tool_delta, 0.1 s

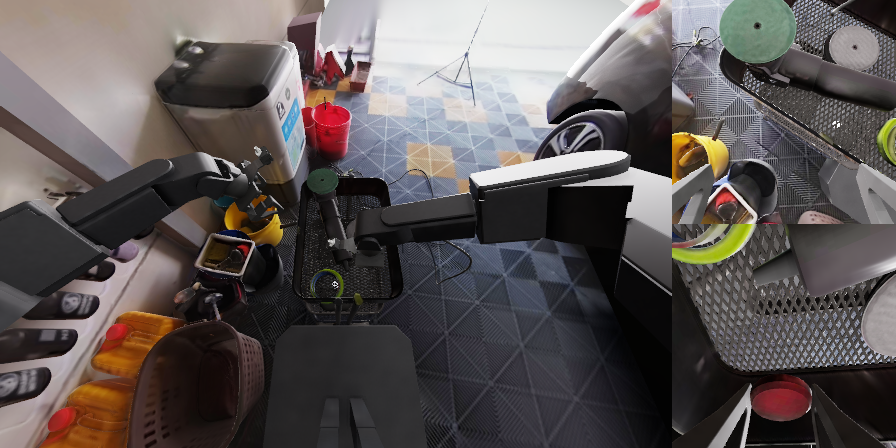R 92 560 208, 15 99 -3, 12 1 99, 41. L -174 442 338, 47 82 32, 54 1 -84, 99. Base. Camera 656, -1 87 50, 100 1 0

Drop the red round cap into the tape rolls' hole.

R532481492503502496496 L500500500500500500501 B500500500
